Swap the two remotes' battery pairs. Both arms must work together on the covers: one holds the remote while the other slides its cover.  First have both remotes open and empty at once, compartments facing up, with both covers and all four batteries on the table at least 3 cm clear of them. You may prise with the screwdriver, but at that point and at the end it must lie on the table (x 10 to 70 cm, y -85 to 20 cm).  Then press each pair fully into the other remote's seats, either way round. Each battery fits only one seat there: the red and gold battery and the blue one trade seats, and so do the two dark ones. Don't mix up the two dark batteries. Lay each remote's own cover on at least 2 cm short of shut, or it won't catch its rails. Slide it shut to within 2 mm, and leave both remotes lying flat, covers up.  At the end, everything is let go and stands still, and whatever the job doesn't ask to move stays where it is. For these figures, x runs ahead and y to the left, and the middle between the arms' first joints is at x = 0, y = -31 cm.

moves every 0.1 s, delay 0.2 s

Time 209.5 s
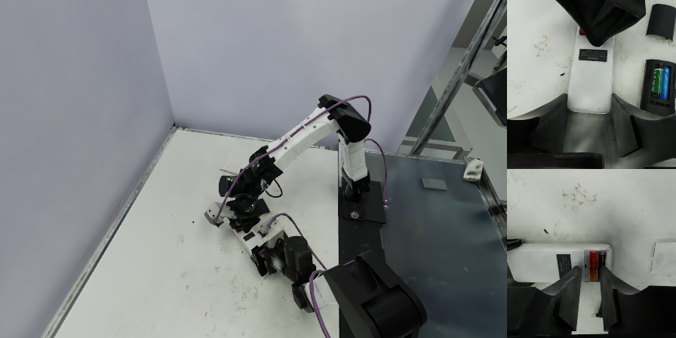C546 R491703376466591477444500583011 L504705359440539570575499566055

R503489499499500499493 L513533483487503493490
R503489499499500499493 L513533483487503494490
R503489499499501499493 L513533483487503494490
R503489499 L513533483487503494490
R503489499 L513533483487503494490
R503489499 L513533483487503494490
R503489499 L513533483487503493490
R503489499 L513533483487502493490
R502490499 L513533483487502494490
R501492500 L512533483487502494490
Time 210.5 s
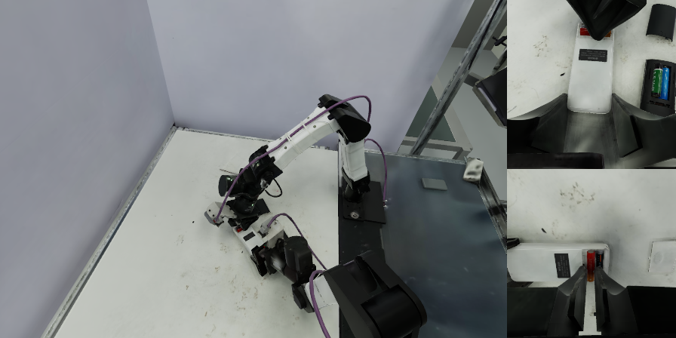C546 R491703376467592478444500583008 L504705359440539570576499566055

R501493500 L512533483487502494490
R497493500 L512533483487502494490
R496493499 L512532483487502494490
R495493499499500503493 L512533483487502494490
R494493499499500503493 L512533483487502494490
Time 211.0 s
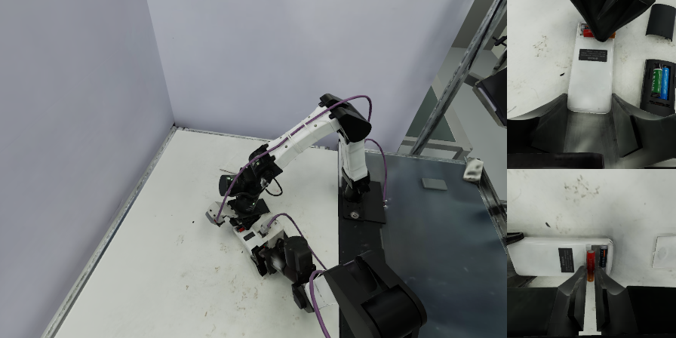C546 R493702376470593478444501583008 L504705359440539570576499565055

R494494499499500503493 L512533483487502494490
R494493499499500504493 L512533483487502494490
R493493499499500504493 L512533483487502494490
R493493499499500504493 L512533483487502494490
R493494499499500504493 L512532483487502494490
